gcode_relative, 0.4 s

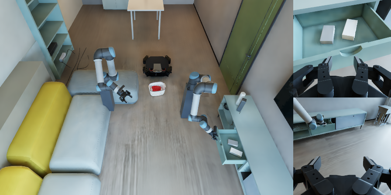R 499 -208 771, 45 76 -48, 88 -48 6, 85. L 719 809 342, 20 69 -69, 96 -29 -1, 45. Camera 1858 -15 2311, -67 0 -74, 0 100 0

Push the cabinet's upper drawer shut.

T1 G91 G1 X0.0 Y0.0 Z0.0 A0.0 B0.0 C0.0 S85.0
T2 G91 G1 X3.1 Y18.6 Z-71.2 A4.2 B-1.0 C1.0 S0.0
